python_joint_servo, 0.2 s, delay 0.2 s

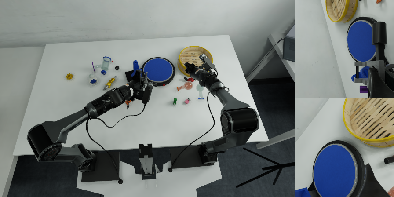R joints 3 88 -53 4 13 45, 416 -264 155, 73 7 -68, -45 -70 -55, 31. L joints -51 80 -62 32 27 48, 297 1 248, 66 -47 -58, -51 29 -81, 6. Camera -144 -4 924, 46 -1 -89, -6 -100 -1
right.servo_j([0.057, 1.529, -0.926, 0.076, 0.218, 0.780])
right.gripper.move(0.031)
left.servo_j([-0.898, 1.393, -1.091, 0.554, 0.464, 0.837])
left.gripper.move(0.006)

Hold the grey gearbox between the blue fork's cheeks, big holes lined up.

right.servo_j([0.067, 1.473, -0.938, 0.327, 0.409, 0.879])
right.gripper.move(0.032)
left.servo_j([-0.898, 1.393, -1.091, 0.554, 0.463, 0.839])
left.gripper.move(0.000)
